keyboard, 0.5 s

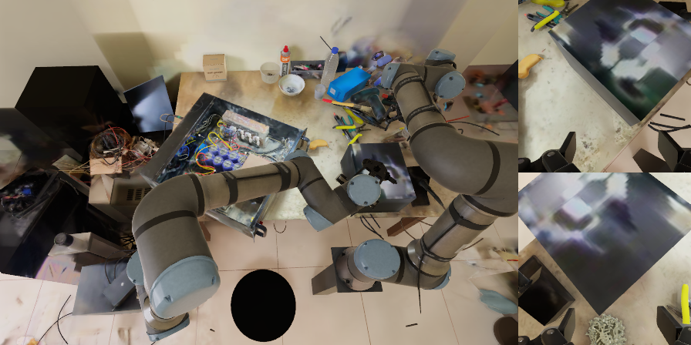R 537 885 631, -14 93 -33, -77 11 63, 87. L 324 860 380, 26 89 38, 74 7 -67, 87. Camera 1075, -1 88 47, 100 1 0

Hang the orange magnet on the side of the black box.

R> a81 f5 w30 i1 e17 j4 L> a122 r44 w27
